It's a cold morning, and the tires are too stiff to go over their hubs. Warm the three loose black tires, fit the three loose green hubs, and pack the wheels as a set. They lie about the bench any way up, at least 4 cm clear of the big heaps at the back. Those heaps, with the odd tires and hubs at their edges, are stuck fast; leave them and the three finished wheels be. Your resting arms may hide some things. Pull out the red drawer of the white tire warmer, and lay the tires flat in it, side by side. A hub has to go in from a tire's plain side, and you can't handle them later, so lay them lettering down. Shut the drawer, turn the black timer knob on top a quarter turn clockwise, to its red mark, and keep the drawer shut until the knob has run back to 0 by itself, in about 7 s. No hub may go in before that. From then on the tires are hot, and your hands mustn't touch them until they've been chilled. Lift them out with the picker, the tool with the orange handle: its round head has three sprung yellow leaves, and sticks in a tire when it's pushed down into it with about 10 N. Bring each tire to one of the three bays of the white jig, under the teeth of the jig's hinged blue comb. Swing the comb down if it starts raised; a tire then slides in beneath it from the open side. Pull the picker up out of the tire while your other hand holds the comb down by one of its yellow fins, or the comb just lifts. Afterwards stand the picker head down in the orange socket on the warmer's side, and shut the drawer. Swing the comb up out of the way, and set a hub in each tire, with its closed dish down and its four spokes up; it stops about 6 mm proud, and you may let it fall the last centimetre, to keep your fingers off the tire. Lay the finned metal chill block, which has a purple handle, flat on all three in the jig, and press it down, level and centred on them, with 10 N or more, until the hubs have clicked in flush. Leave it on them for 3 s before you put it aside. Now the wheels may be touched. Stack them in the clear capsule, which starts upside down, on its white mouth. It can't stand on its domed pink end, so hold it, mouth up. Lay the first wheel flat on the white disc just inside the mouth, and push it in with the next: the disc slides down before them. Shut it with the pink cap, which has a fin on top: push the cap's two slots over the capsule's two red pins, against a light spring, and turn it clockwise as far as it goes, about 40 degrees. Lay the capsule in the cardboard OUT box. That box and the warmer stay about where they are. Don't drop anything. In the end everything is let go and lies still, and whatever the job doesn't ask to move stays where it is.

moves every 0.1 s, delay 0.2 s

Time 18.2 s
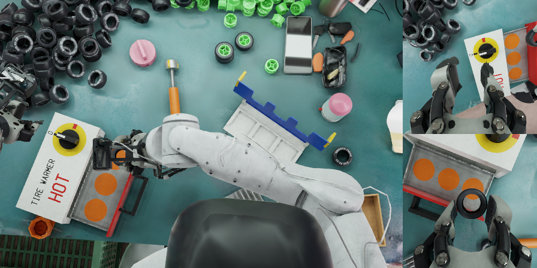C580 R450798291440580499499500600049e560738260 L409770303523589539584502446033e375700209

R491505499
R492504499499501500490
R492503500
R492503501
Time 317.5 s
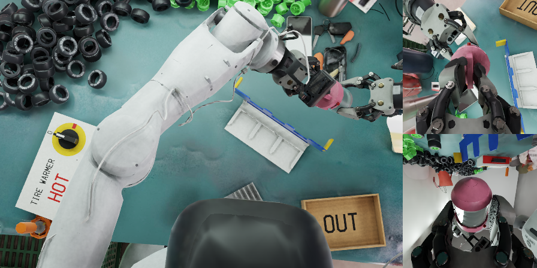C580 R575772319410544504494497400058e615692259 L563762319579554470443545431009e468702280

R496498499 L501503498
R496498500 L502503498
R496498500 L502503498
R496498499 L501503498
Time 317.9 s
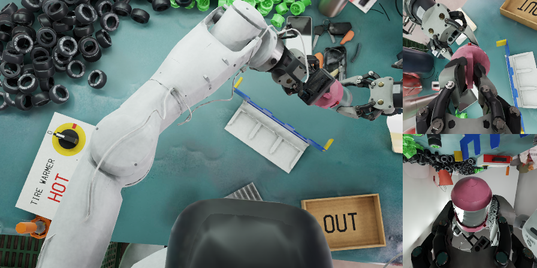C580 R575771320410543505494497400058e615692259 L562761320579554471444545431009e468702280

R496498499 L501503497
R496498499 L501503497
R496498500 L501503498
R496498500 L501503498
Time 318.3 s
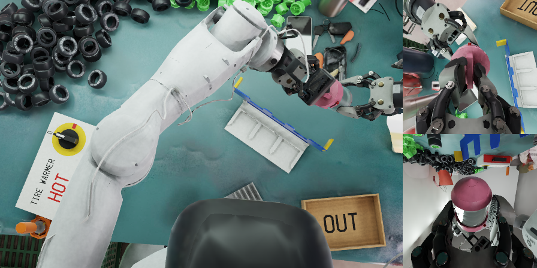C580 R575771320410543505494497400058e615692259 L562761320579554471443545431009e468702280

R496498500 L502503498
R496498499 L499499499
R496498499 L496495500
R496499499 L497495501500500500527
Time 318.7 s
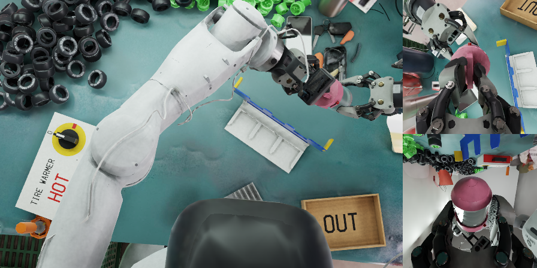C580 R575771320410543505494497400058e615692259 L562761320579554471443545431009e468702280

L499498500500500500527
R499502499 L500500499500500500522
R500502499 L500501499500500501505
R500502499
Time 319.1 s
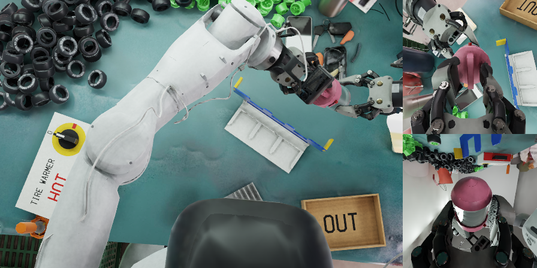C580 R574770320409542505494497400058e615692259 L561759320579554471443545431032e466701281

R501503498
R501503498
R501503498 L489485498
R501503498 L476469498
R501503498 L480473500
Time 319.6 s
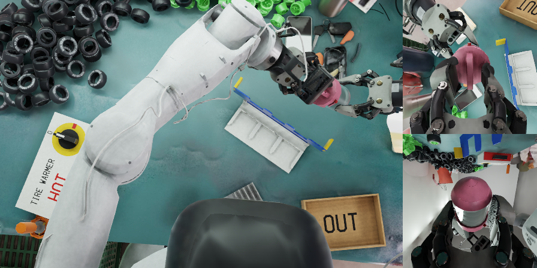C580 R573770320409542505494498400058e615692259 L561760320579554471443545431035e466701281

R501503498 L494489498e489491503
R501502499 L501500496e500495501
L499502500
hold
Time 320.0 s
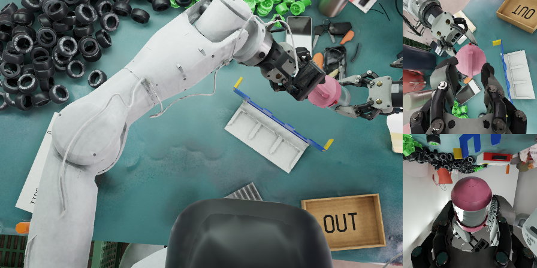C580 R574770320409542504494497400058e615692259 L555751319579554471443545431035e455697284

hold
hold
R503505488500499496490 L487501500499497500500
R507510476500498491490 L474502500498494501500
R510511469500498489490 L464503501497491502500
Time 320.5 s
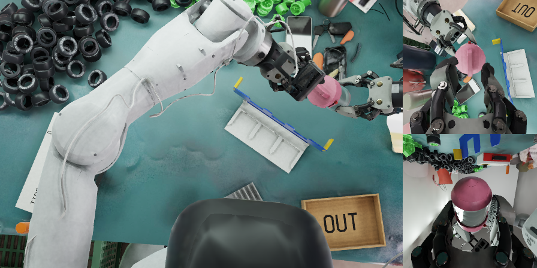C580 R574770320409542504494497400058e615692259 L555752320578555471443545431035e455696284

R510509468501498489490 L464502497496491502500e455494498
R509509467501498489490 L464502496496492502500e457488496
R505504479501499494490e505482491 L474504499499495503500
R505504480501499494490e503482492 L475503500499495502500
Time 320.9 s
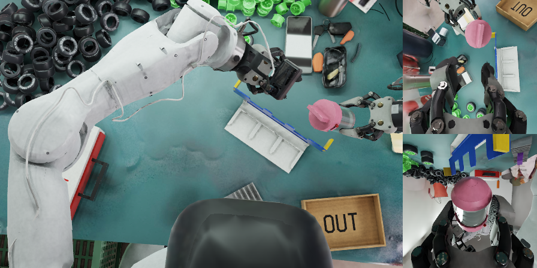C580 R578777307418558501497498400058e621684252 L542752320581555479452540422035e437696284

R509510473501498490490 L470502499497493501500
R510512466500498488490 L462503501497490502500e464487490
R505506479500499493490 L476502499498494501500e478485494
R504505480501499494490 L475502499499495503500
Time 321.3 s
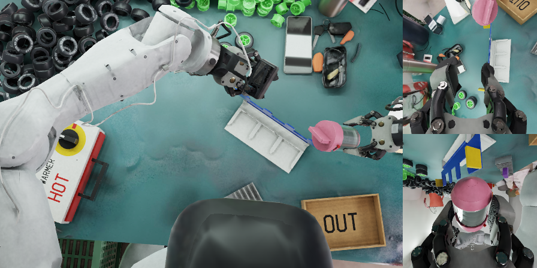C580 R581781296427568500499498400058e624677247 L531753320581557485459537417035e425694282

R509510474501498490490 L469502499497493502500
R510512465500498488490 L461503501497491502500
R504505480501499493490 L476502500498494502500
R504506479501499494490 L477501499498494502500
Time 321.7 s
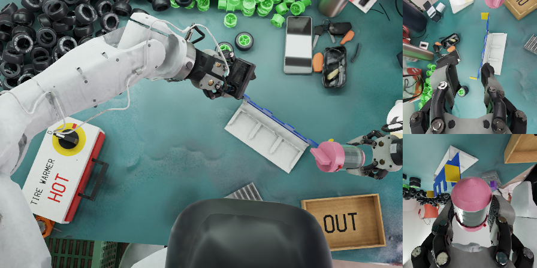C580 R584785286436577498501498400058e627673241 L519753320581559491466533412035e415690279

R508510474501498490490 L470501499498492502500
R509513465500498488490 L461503501497490502500
R504506479500499493490 L476502499498495501500e485491489
R505506478500499493490 L476502499498495502500e486491489
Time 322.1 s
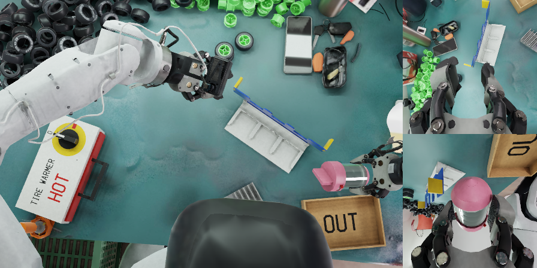C580 R587789276447585497503499400058e628669236 L508754320580561498475529407035e406688274

R509510473501498490490 L470501500498492502500
R509513465500497488490 L462502501497490502500
R505507478500498493490 L476502499498494501500
R504508479500498493490 L476502500498494502500
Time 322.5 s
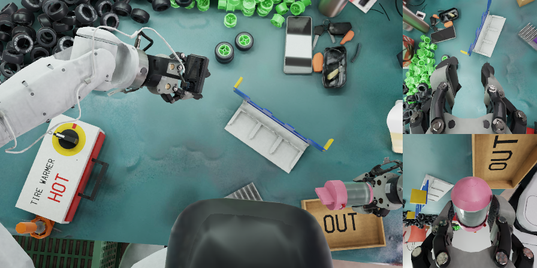C580 R591793265459591497505499400058e628666233 L497755320578562503484525405035e398685268

R508513476501498489490 L469502499497492502500
R508516467500498488490 L461502501497490503500
R503510478499499493490 L476501500498494502500
R500513489 L480500500499495501500
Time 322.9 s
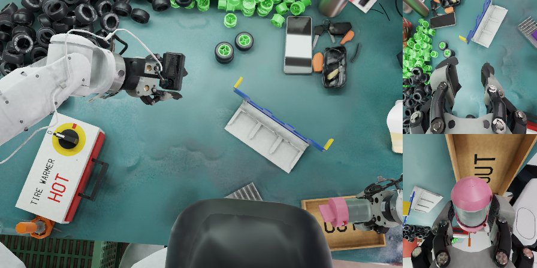C580 R593797258470595497507499400058e628664232 L488755319576564508492522403035e392684263

R500518497 L478501499498495501500
R501519496 L475502500498494501500
R500516496 L481501499499495501500
R501513498 L485501499499496501500
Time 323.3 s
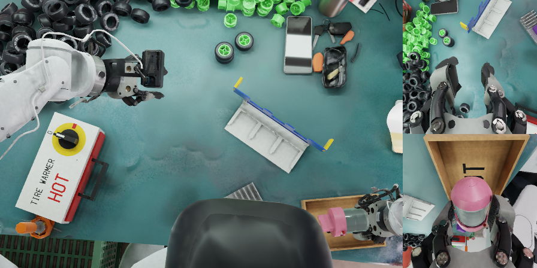C580 R594803252476597496508497400058e629668234 L477756320573566514501519402035e387684257

R501511499 L488501500499497501500
R500507499 L492501500
R500506499 L496500499
R500506500
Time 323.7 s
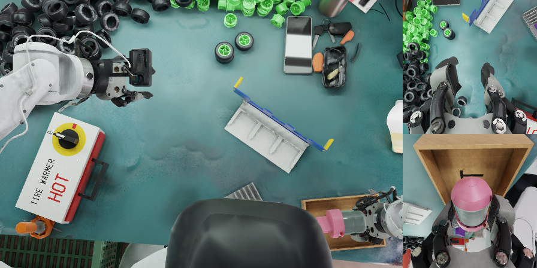C580 R594808251476597495508497400058e630673234 L472756320572567516506518402035e385683253

R500507500
R500508500
R500508500
R501505500
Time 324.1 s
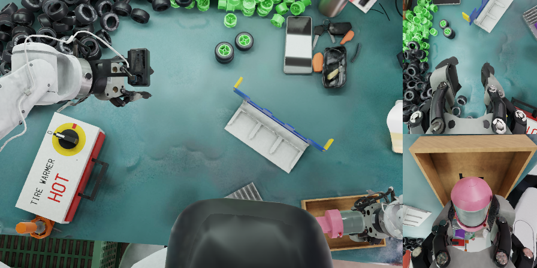C580 R594810251476597495508497400058e630675235 L471756320572568517506517402035e385683253

R500502500
Le501495502
Le501495502
hold
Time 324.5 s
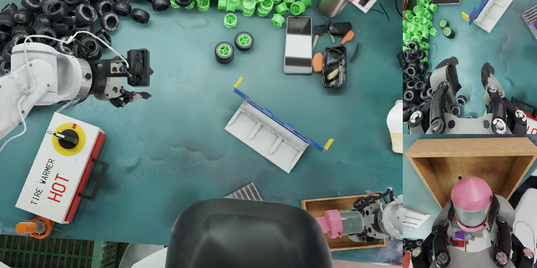C580 R594812251476597495508497400058e631677235 L471756319572568516506517402035e385683253

hold
hold
hold
hold
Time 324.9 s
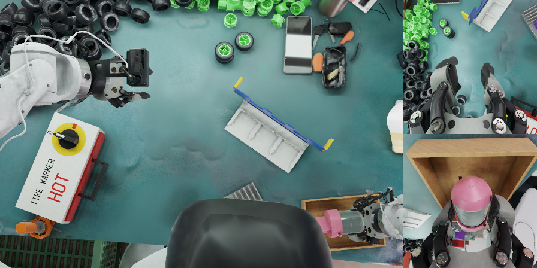C580 R594812251476597496508497400058e631677235 L470756319572568516506517402035e385682253

hold
R500501500
R500502500
R501502500500500500521
R501501501500500500521
R501500501500500500518
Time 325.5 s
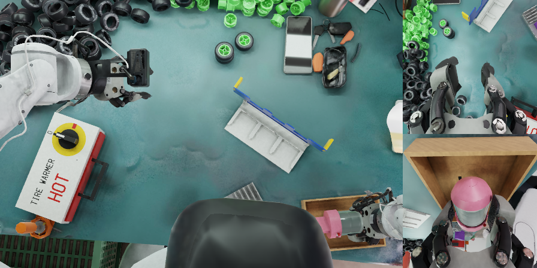C580 R594812251476597496508497400058e631677235 L471756319572568516506517402035e385682253

hold
hold
hold
hold
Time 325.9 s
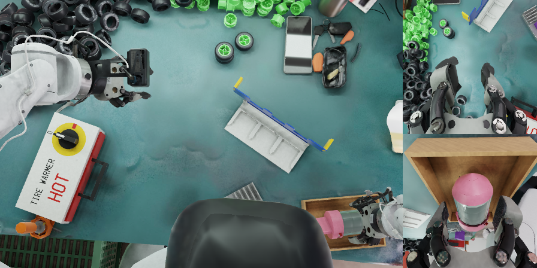C580 R594812251476597496508497400077e631677235 L471756319572568516506517402035e385682253

R501491500
R501482500
R499467501
R500457501
R500451503
R501451503
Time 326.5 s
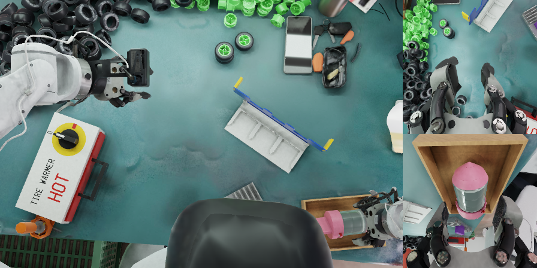C580 R594806250476597495508497400077e630671234 L471756319572568516506517402035e385682253

R501452503
R501452502
R501471502
R502490502
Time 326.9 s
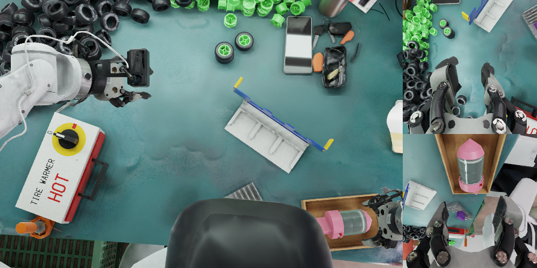C580 R594785251476597495508497400077e622651229 L471756319572568516506517402035e385682253

hold
hold
hold
hold
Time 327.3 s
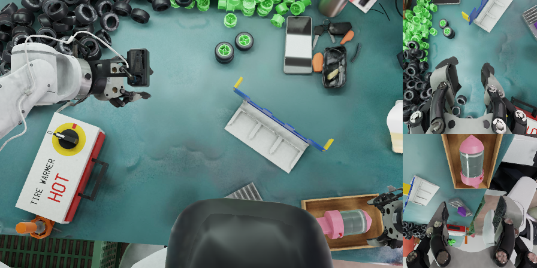C580 R594780251476597496508498400077e618645226 L471756319572568516506517402035e385682253

hold
hold
hold
hold
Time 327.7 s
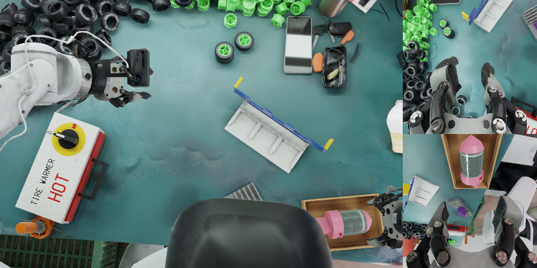C580 R594780251476597496508497400077e618645226 L471756319572568516506517402035e385682253

hold
hold
hold
hold
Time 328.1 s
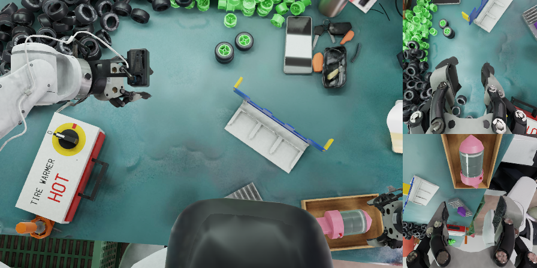C580 R594780251476597496508497400077e618645226 L471756319572568516506517402035e385682253

hold
hold
hold
hold
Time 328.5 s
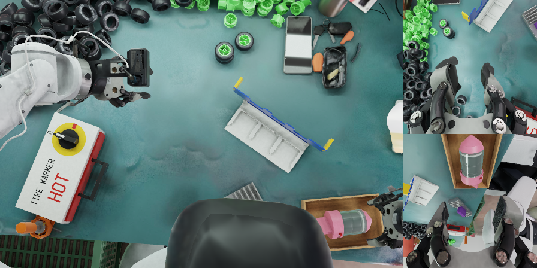C580 R594780251476597496508497400077e618645226 L471756319572568516506517402035e385682253

done
